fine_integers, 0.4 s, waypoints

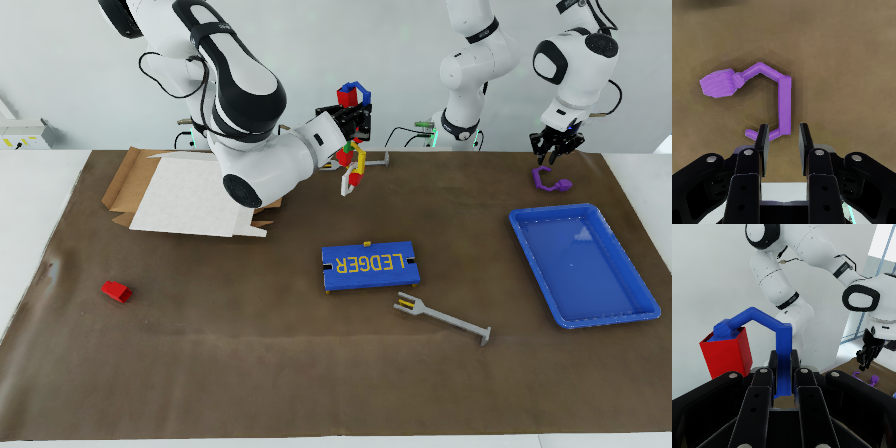R 376 38 346, -77 62 -13, 61 78 13, 14. L 261 580 84, 1 11 -99, -10 -99 -11, 27. Camera 1041 -46 876, -58 3 -82, 2 100 2
37623,3800,34624,-4719,-16777,-5968,1398,26127,57993,8422,-30320,1537,-65,2705

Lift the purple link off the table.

37702,3534,34398,-4692,-16761,-5897,21,26111,58620,1457,-30318,1543,-76,2757
